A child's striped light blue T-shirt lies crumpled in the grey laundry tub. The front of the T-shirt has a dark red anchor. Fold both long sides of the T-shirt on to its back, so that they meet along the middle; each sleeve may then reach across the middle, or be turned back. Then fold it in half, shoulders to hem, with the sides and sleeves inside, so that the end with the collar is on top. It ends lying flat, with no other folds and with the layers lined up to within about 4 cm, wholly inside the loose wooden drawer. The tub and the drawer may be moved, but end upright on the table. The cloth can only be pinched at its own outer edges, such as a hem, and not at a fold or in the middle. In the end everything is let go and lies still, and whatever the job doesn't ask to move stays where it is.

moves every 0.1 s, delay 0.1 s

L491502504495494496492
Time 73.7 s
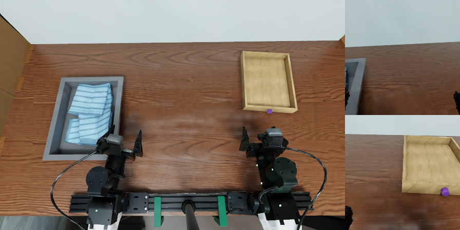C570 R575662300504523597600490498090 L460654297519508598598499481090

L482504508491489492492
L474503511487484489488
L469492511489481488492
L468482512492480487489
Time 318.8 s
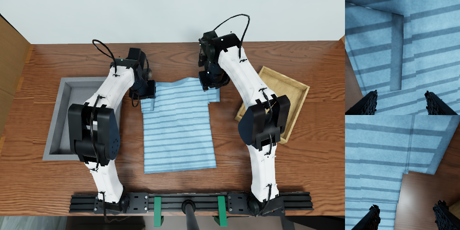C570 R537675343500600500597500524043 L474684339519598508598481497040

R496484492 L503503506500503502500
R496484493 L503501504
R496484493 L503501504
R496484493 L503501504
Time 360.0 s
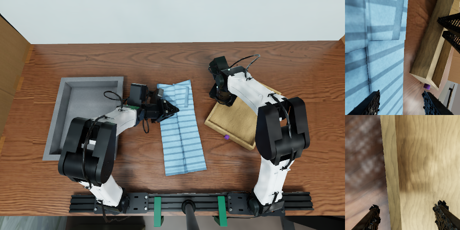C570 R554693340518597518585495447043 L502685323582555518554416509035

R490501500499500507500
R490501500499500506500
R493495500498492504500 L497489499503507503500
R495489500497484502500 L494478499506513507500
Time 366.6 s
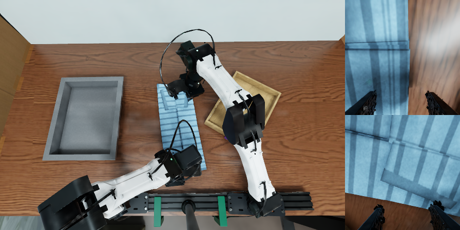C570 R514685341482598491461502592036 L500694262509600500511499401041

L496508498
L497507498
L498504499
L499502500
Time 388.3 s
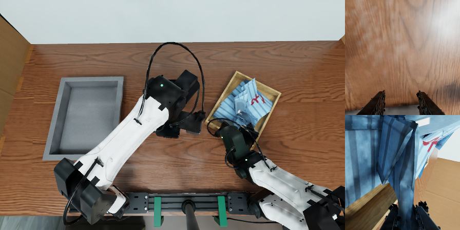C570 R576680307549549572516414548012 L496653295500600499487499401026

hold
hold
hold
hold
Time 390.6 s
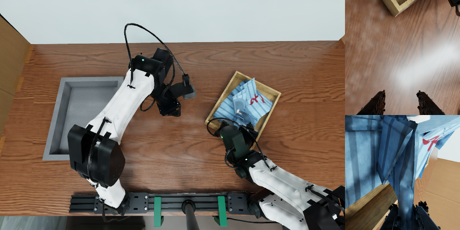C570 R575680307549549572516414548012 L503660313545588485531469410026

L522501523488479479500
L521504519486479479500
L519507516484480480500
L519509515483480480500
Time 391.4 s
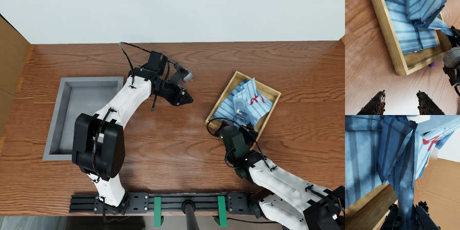C570 R575680307549549572516414548012 L516665328579562500545442433026

L518510507478481481500
L519510505477482481500
L519512505476482482500
L519514503476484484500
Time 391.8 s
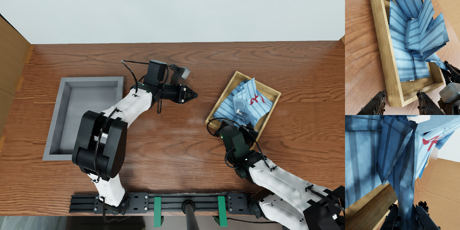C570 R575680307549549572516414548012 L522667334589544513544428447026

L517517501476486486500
L513516501479487488500
L508513501483491493500
L506512502486492495500
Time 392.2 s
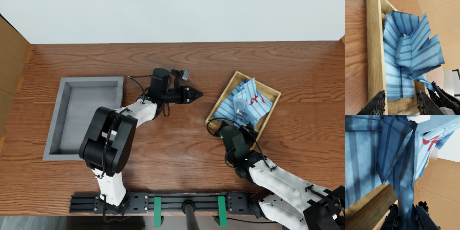C570 R575680307549549572516414548012 L527670335593532520537415464026

L506508505491493495500
L508509505492493495500
L508512505492493495500
L508512505492492495500
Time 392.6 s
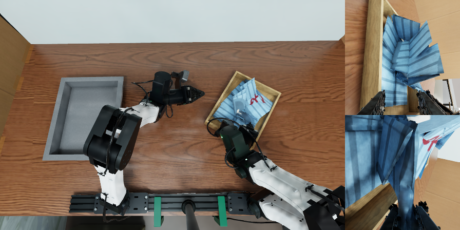C570 R575680307549549572516414548012 L529671336593528524534410472026

L506511505492493496500
L504509503494495498500
L502507503496497499500
L501505502
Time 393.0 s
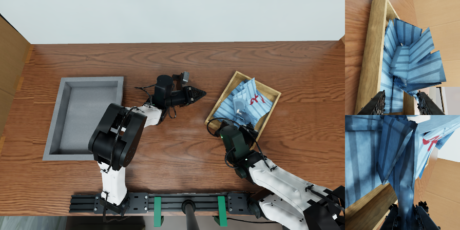C570 R575680307549549572516414548012 L530673337593526527532407480026

L501505502
L501504502
L501504502
L501503501
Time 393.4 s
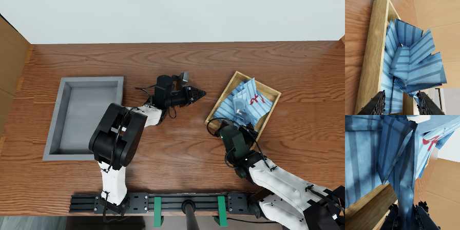C570 R575680307549549572516414548012 L530673338592526528532407481026

hold
hold
hold
hold
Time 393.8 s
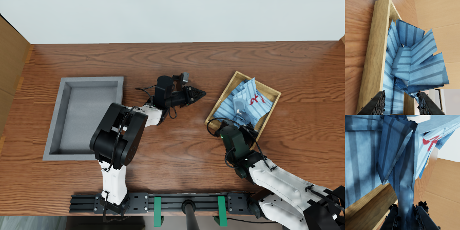C570 R575680307549549572516414548012 L531674338592526528532407482026

hold
L502497498507504501500
L504494496513509503500
L506492494519514504500
L508488494522517504500
L509482496526519503500
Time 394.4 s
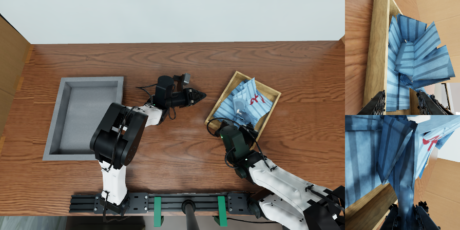C570 R575680307549549572516414548012 L531675336593528524534410472026

L509482495527519503500
L510482495527520503500
L511483495528520503500
L512482495529520502500
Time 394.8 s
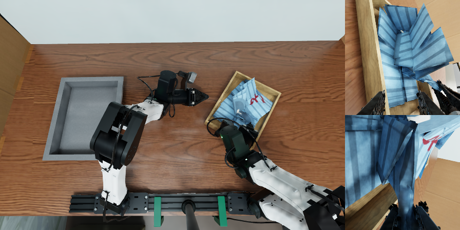C570 R575680307549549572516414548012 L533674335595530514532419451026

L513484494529520501500
L513487495528521501500
L513488496528520501500
L513488496529520501500
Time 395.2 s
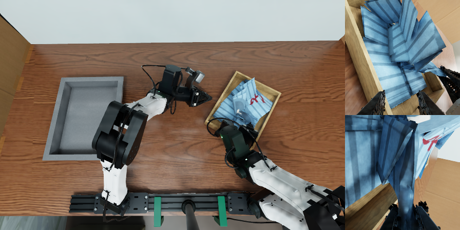C570 R575680307549549572516414548012 L536672333594533503526433430026

L514488496530520501500
L514488497530521500500
L514489499530521500500
L514490499530521499500
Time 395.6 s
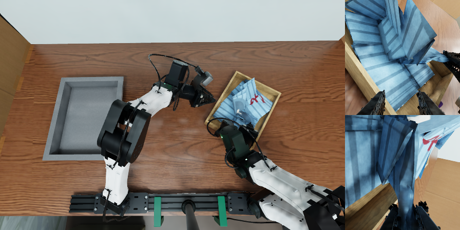C570 R575680307549549572516414548012 L540673331592539493514451414026

L514490499530520499500
L513490499528519499500
L511491500526517499500
L509492502522514499500
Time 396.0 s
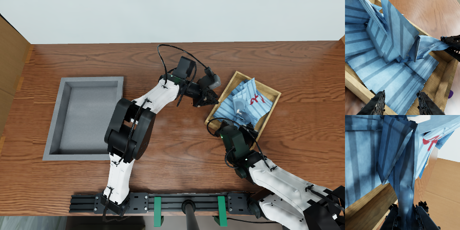C570 R575680307549549572516414548012 L543672330588544485498471404026

L509493502521513500500
L509494502520514500500
L509493501519513500500
L506493502515509498500
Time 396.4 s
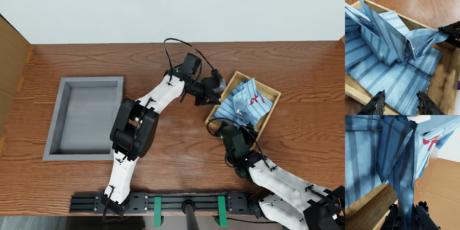C570 R575680307549549572516414548012 L546673330585550481486487402026

L504493502510506498500
L502493503505503498500
L502492503503502498500
L502492502502502498500
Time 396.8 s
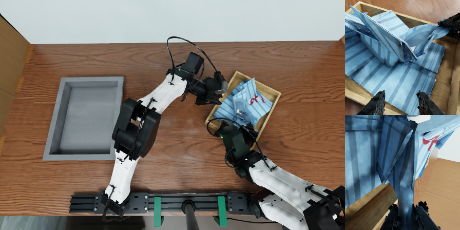C570 R575680307549549572516414548012 L546673330584551481481496402026

L502492502502502498500
L501493501
L501495500
L500497499
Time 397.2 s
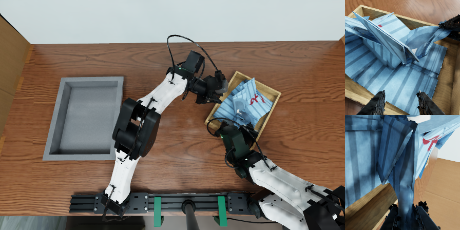C570 R575680307549549572516414548012 L547672331584551482480499402026

L500498499
hold
hold
hold
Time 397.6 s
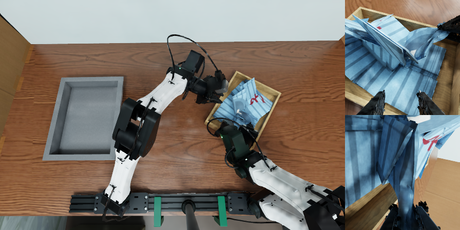C570 R575680307549549572516414548012 L547671330584551481479499402026

hold
hold
L505504498496494499500
L510509497492489497500
L511515490485484498496
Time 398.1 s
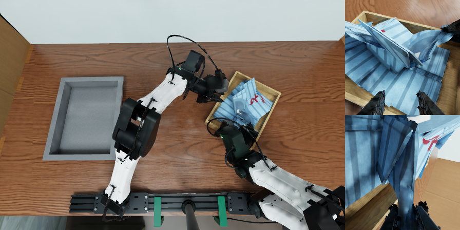C570 R575680307549549572516414548012 L548672332586548484481502402026

L512510485481482499500
L513502488483482499495
L512494492486484500500
L507491496490487500500
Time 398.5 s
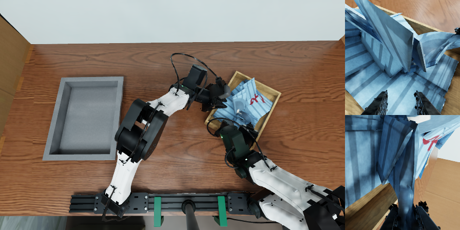C570 R575680307549549572516414548012 L554680328590543490494489401021

L506490499494490501500
L505490500497493501500
L506489501500494500500
L507490501501496500500
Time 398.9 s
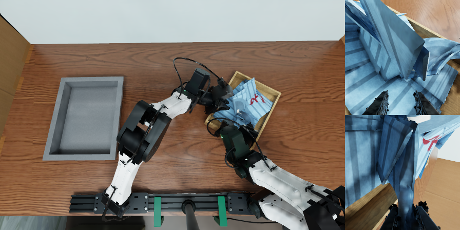C570 R575680307549549572516414548012 L556681327590543492501481402020

L507492501501496500500
L508494501501497500500
L507494502502497500500
L505495503502497500500
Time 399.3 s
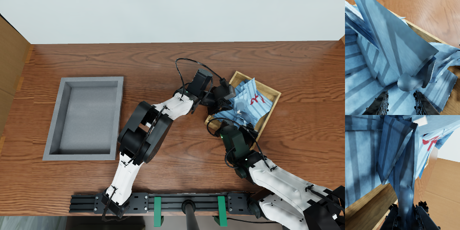C570 R576680307549549572516414548012 L558681327590543493501480402020

L503495505502497500500
L502495505502497500500
L502495505502497500500
L502495505502497500500
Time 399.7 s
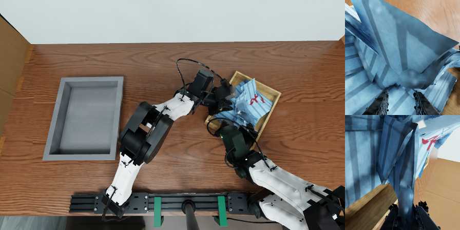C570 R576680307549549572516414548012 L559681326590543493502480402020

L502495504502498500500
L502495503
L502495502
L501495501
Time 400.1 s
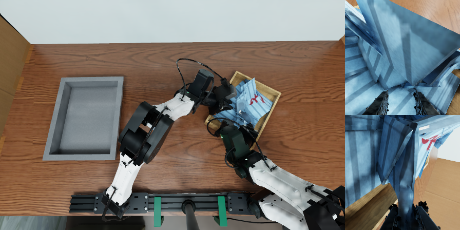C570 R576680307549549572516414548012 L559681327590543495504481402020

L501496500
L500496500
L500496500
L500496500
L500496500
L500496500
L500497500
L500497500
L500497500
L500497500
L500497500
L500497500
L500497500
L500497500
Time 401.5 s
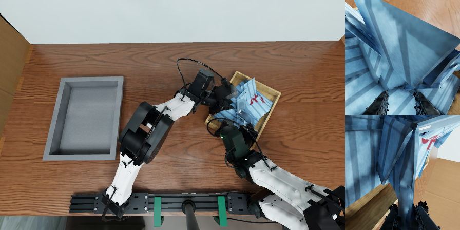C570 R576680307549549572516414548012 L559681328590543496504482402020

hold
hold
hold
hold
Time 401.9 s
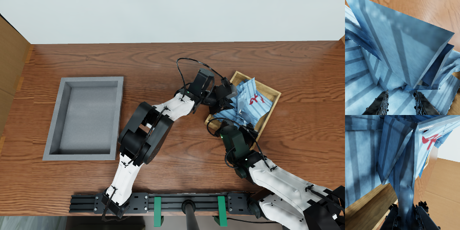C570 R576680307549549572516414548012 L559680328590543496504482402020

hold
L497497501502505502504
L494494501505511504500
L492491503510517504507
L491492505513519503505
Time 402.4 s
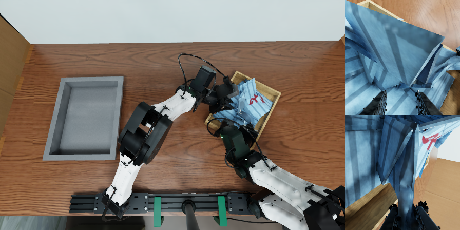C570 R576680307549549572516414548012 L559677326587547490499481402025

L488500508514520503507
L487511508513521504505
L488520506511521505507
L489521507512522504505
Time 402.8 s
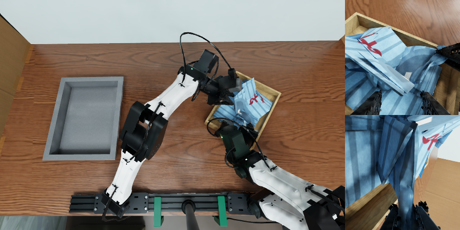C570 R576680307549549572516414548012 L556668327582554478481490402033

L492522507510516501500
L495524507508510499500
L495527504502505500500
L495528502498502502500
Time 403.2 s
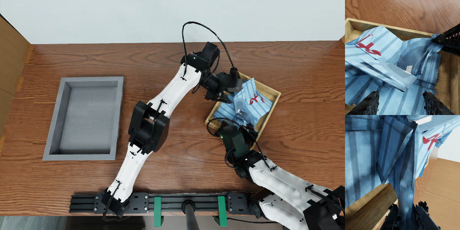C570 R576680307549549572516414548012 L555666329578557473466501406037

L495529502496501503500
L494529501495500503500
L495525501495500503500
L496516500496500502500
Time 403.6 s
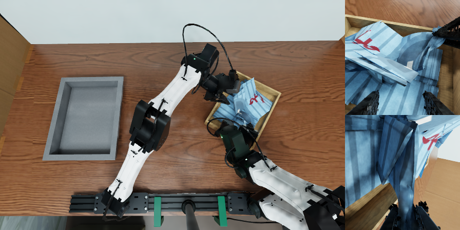C570 R576680307549549572516414548012 L554670330577557472465501406037

L498508499
hold
L501497499
L501497499
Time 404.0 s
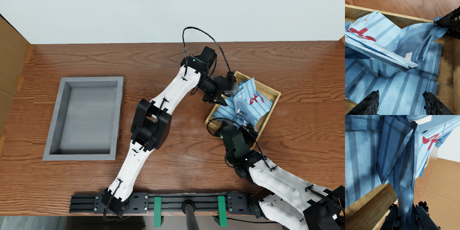C570 R576680307549549572516414548012 L553674329576558470465497406037

L501497500
L501498500
L501498500
hold
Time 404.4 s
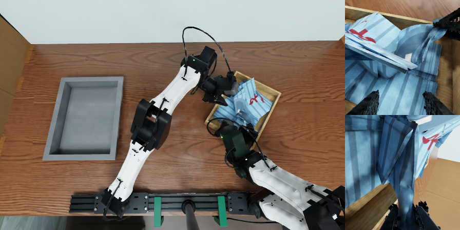C570 R576680307549549572516414548012 L553673329576558470465497406037

hold
L504502501500502498491
L508504501499504496491
L511508498499503496495
L512512494499502498500
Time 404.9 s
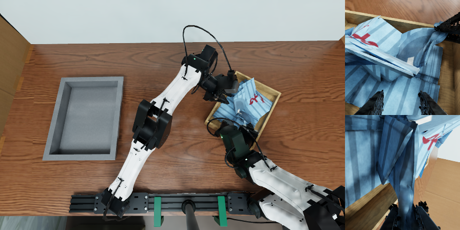C570 R576680307549549572516414548012 L554673330577556469464498407028

L509509493
L507511490497501501500
L508512489497501501500
L509512488497501502500
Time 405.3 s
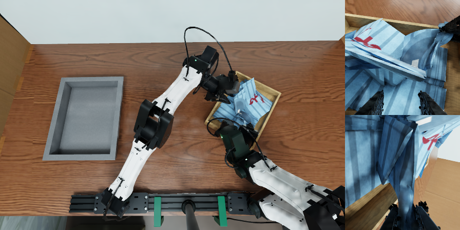C570 R576680307549549572516414548012 L556674331578554469463501407028

L509512488497501502500
L509512489497500502500
L508513489497500502500
L506512490497500503500
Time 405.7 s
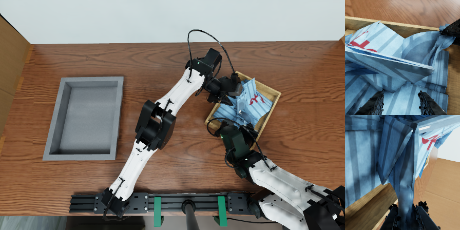C570 R576680307549549572516414548012 L559676329578554469462501407028

L504508492497500502500
L503506493
L502506494
L502506494
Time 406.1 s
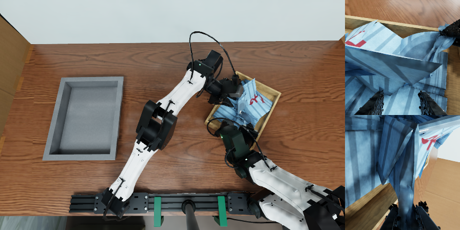C570 R576680307549549572516414548012 L560676328578554468462500407028

L502506494
L502505495
L502502497
L501501499
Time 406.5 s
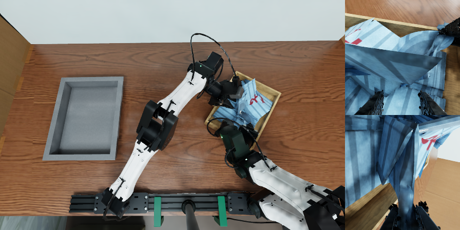C570 R576680307549549572516414548012 L560678327577554467462498408028

hold
hold
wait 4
L498500499
L498500498
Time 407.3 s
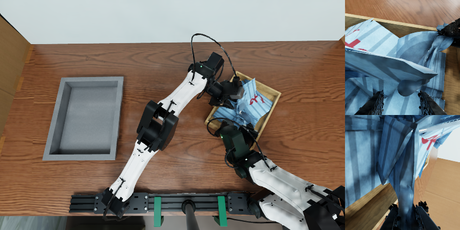C570 R576680307549549572516414548012 L560678327577554467462497408028

L498498498501500500472
L499492500502500499472
L500488501502500499490
L500487501502500499489
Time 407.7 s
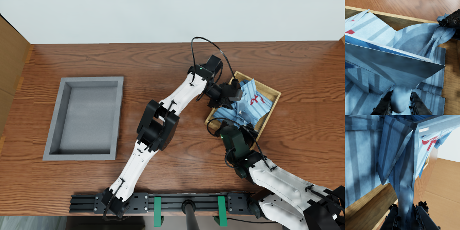C570 R576680307549549572516414548012 L560681326577555466462495408012

L500486501503500499489
L500487501
L500487501
L501490500
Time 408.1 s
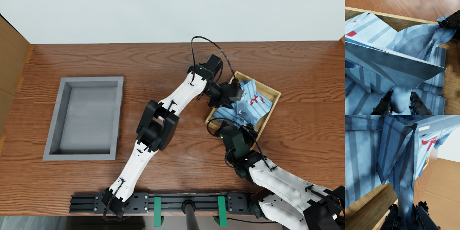C570 R576680307549549572516414548012 L560680326577555467462497407012

L500494499
L500497499
L500498499
hold
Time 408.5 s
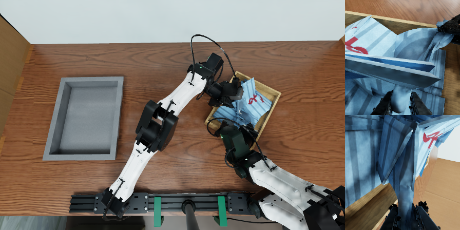C570 R576680307549549572516414548012 L560679326577555468462498407012

hold
hold
hold
L495495503500499501490
L489492506501498503490
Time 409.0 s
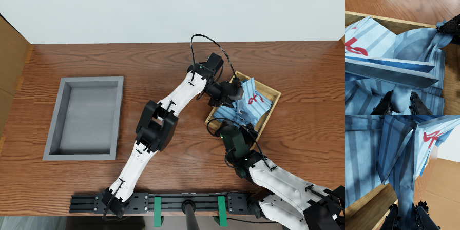C570 R576680307549549572516414548012 L559678326577555467462497407012

L491492508
L490492512504498501490
L488493515505497502490
L486493518505496502490
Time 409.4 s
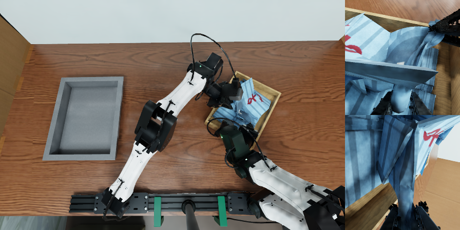C570 R576680307549549572516414548012 L557678325574558466463494407012

L489493517505497501490
L490494515504497501490
L490494515504497500490
L490493516505497500490
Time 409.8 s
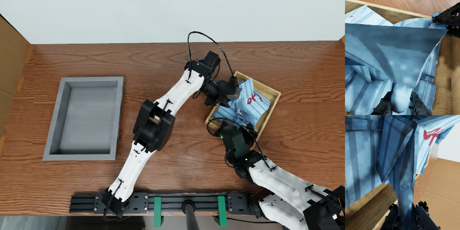C570 R576680307549549572516414548012 L555678327573561469465494406012

L488493516505497501490
L488494515504497501490
L490493513503498500490
L493492512503498499490
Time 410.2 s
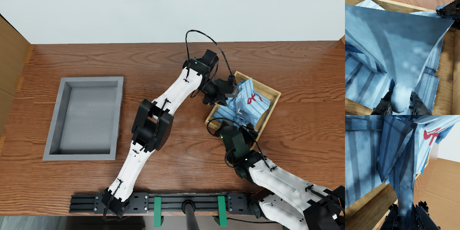C570 R576680307549549572516414548012 L552678328572563471467494406012

L495492511504498498490
L497491511504499498490
L497492510503499498490
L497492510503499498490
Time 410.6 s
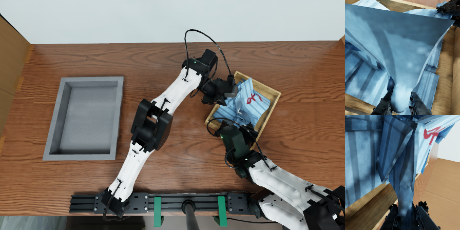C570 R575680307549549572516414548012 L552678329571564472467495406012

L498492510503499498490
L498493508502499498490
R501501499 L500494505
R502503497 L501496502
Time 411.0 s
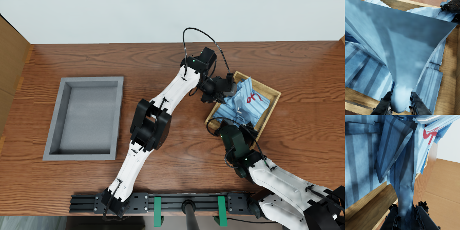C570 R575679307549549572517414547012 L551677331572564474468497405012

R502503497 L501497501
R502503497 L501498501
R502503497 L501498500
R502503497
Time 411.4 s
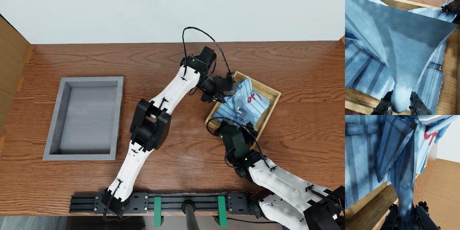C570 R575679308549549572517413547012 L551676331572564474469497405012

R502503497
R502503497
R502503497
R502503497
R502503497
